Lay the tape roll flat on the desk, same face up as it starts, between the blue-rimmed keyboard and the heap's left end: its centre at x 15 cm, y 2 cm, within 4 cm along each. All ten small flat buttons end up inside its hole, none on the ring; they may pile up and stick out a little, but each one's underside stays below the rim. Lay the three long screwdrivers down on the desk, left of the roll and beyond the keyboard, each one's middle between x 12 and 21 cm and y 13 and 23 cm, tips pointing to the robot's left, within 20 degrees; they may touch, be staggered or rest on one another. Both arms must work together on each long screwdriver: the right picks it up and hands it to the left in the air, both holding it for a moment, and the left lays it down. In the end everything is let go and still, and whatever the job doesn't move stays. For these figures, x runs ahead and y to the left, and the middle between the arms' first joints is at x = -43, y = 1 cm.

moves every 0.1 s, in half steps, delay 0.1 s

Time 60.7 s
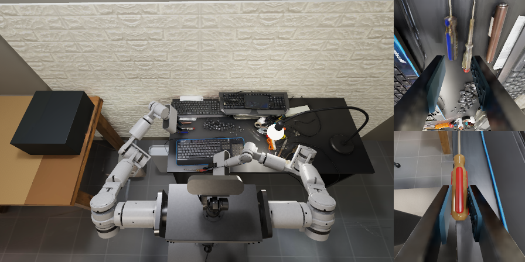C561 R504816357432573504506501600015e625755338 L467800428538592513502486599028e406737358

R500500500500500500485
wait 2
R512482499 L505486495502506502512
R522464499 L510470488505510503512
R528448508502504502490 L521448475507518505506
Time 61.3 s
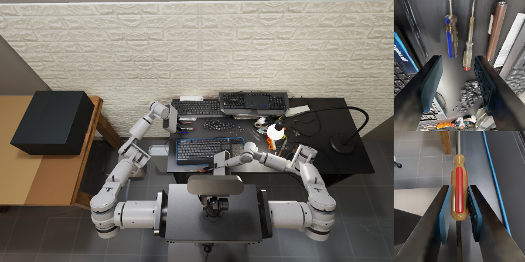C561 R506812355432573503505501600015e627754338 L468797427538592513506484599040e406736358

R530436516503508503490 L533434462509526506500
R507446562504524509490 L546430449514534509500
R479462603507540515490 L554434439515538511500
R473462612508542517490 L561452432514538509500
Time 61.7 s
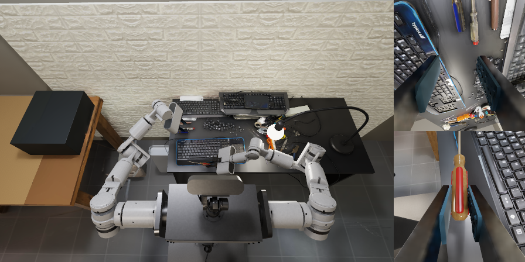C561 R507801368429568518523499597015e631751339 L477783416534593513529476593040e407734359

R476456616506540517490 L568464426516538509500
R481460600505534513490 L560480434514532509500
R484462587504528511490 L551490444510526508500
R487470562502520508490 L536498460507518505500
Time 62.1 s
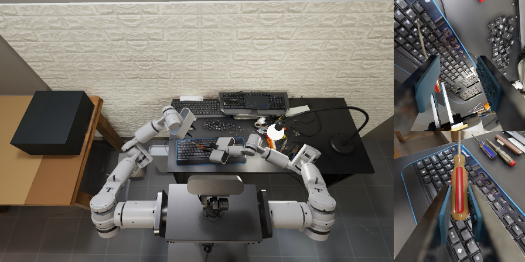C561 R503792390430560539548499587015e625754339 L490777402532594514553470580040e412734359

R490480541501514506490 L525500472505512503500e525516493
R496490519501506504490 L512500487e519514494
R499498504 L505500497
hold
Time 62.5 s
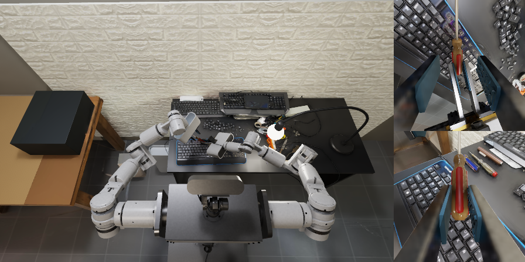C561 R502790395431557544554501584015e622755339 L494777398531594514558469576040e416735358

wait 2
L504518501
L509536502
L511542502
L513542503
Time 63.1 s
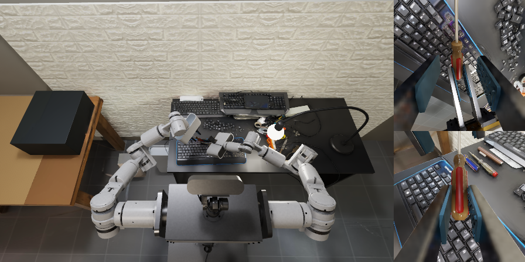C561 R502790395431557544554501584015e622755339 L494783399531594514557469576040e417738357

L511536504
L509530504e516524486
L505514503500500500460e512518489
L503504497500498500460
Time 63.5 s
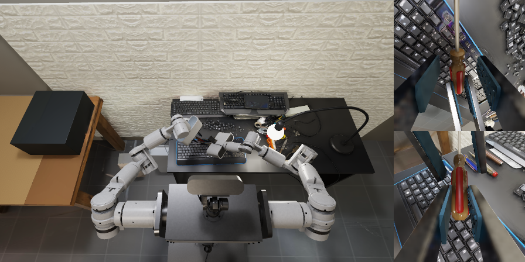C561 R502790395431557544554501584015e622755339 L496789400531594514557469576029e419741355

L500500500500498500471
L500500500500500500484
L500500500500500500485
L500500500500500500486
L500500500500500500485
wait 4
R500500500500500500519
R500500500500500500519
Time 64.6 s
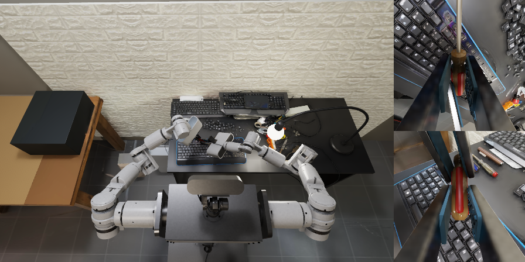C561 R502790395431557544554500584018e622755339 L496789400531594515557469577015e419742355

R500500500500500500515
hold
hold
hold
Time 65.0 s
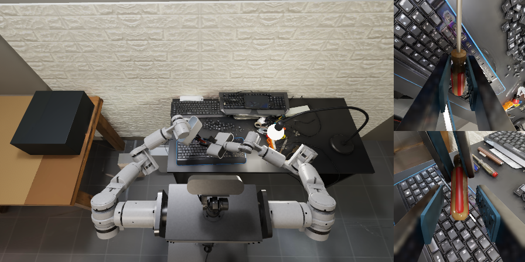C561 R502790395431557544554500584034e623755339 L496789400531594515557469577015e419742355

hold
R516504490 L491506508498494498490
R533508481 L483512516493486497490
R562518493498512498490 L469522527487474495490
R585522506495524497490 L457528538482466492490
R591522542495538495500 L450532545479462490490
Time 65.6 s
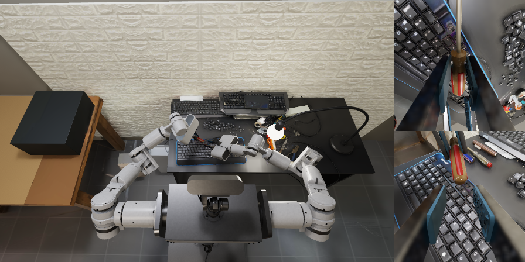C561 R513793394435559548561502579024e628757336 L490793405533594512541475587015e417743355

R589522573493550495500 L447536550477458489490
R585522582493552495500 L445540549478458490490
R585520582493552495500 L447540548479458490490
R585520582493552495500 L459548539486470493490
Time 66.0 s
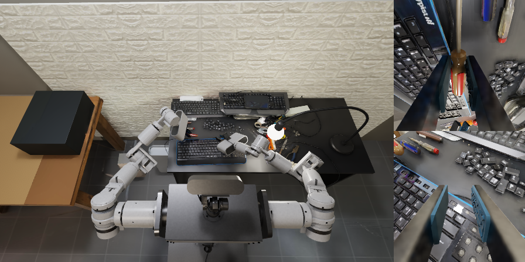C561 R533797411460564566587503550024e626761333 L479802416537593507510489599015e413743355

R583518580493550495500e462496514 L471558529491484498490
R582518577493552497500e457492519 L483550518496492499490e497492505
R584514576493552497500 L494538509e497496503
R582514568493552497500 L497530505
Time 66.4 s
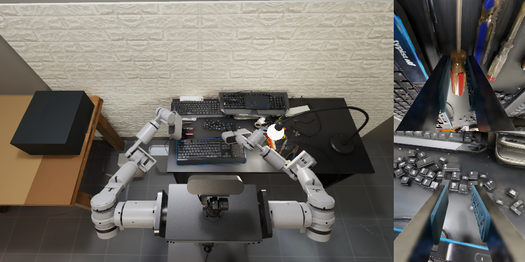C561 R552802427489569572599503512024e617761336 L474813420538592506502493600015e412742355

R581510564495554497500 L498524502
R582508556495554497500 L500512500500500500514
R580506548495552497500 L500504500500500500511
R579502536498552498500 L500500500500500500508
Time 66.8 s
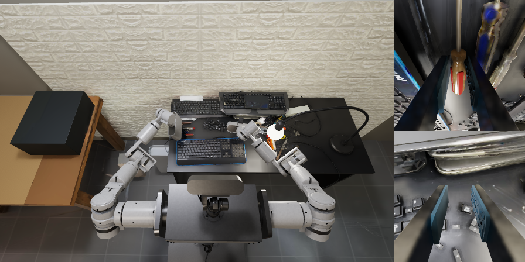C561 R570804440520571567596500472024e604756340 L474815421538592506501493600026e413742355

R577498524500552498500
R576492510502552498500 L500478500
R575488496502550498500 L500458500
R566494494502546498500 L481432496
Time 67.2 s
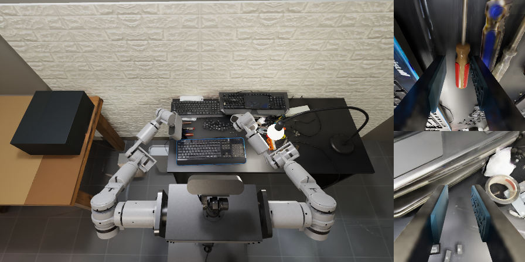C561 R587803442546570555577499436024e593748345 L475811420538592506502493600026e410742355

R556502496502540500500 L461412490
R535514501502522500500 L429418484
R517522504502508500500 L403432478
R507516503 L408442479
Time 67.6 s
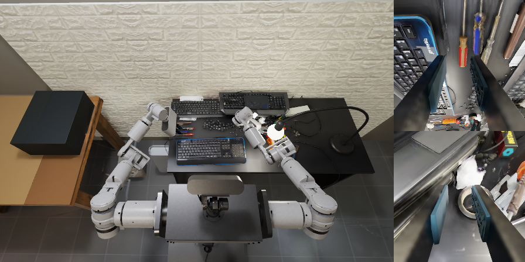C561 R596806442556569546563500423024e586741348 L461794417538592506502492600026e400740355

L416450479e426488489
L439466484e445488493
L461478490
L483490496
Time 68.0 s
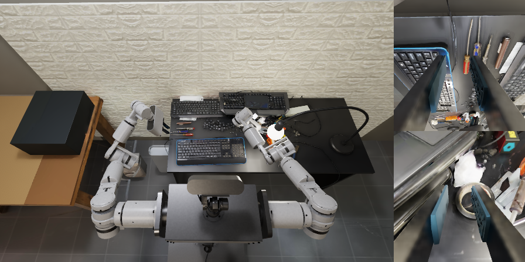C561 R596807442556569546563500422024e586741348 L448786414538592506502493600026e388738354

L494498499
hold
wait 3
R501510506
R504522509
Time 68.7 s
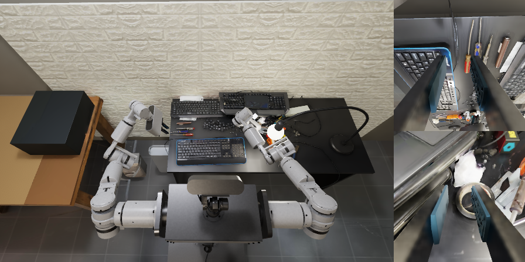C561 R597808442556569545563500422024e585739349 L447786413538592506502493600026e387738353

R504524509
R504524507
R503520505
R501516506
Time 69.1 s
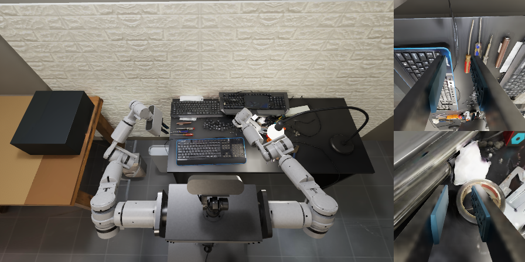C561 R598813444556569546563500422024e581734350 L447786413538592506502493600026e387738353

R501510504498500498476
R500502500498500498476
R500500500500500498487
R500502500500500500493
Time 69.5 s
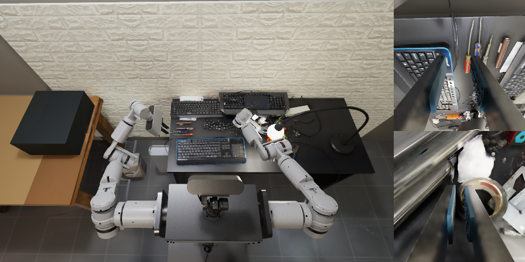C561 R598814444556569546563500423008e579733350 L447786413538592506502493600026e387738353

R500502500500500500493
R500500500500500500493
hold
hold
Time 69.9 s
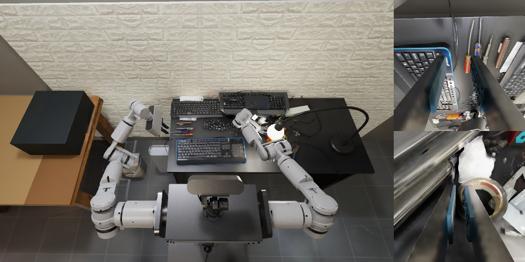C561 R598814445556569546563500423008e579734349 L447786413538592506502493600026e387738353

R491482498
R484464493500502500493
R451460480506502499493
R419464466510500500493e489574459
R395490459502480502493e494582452
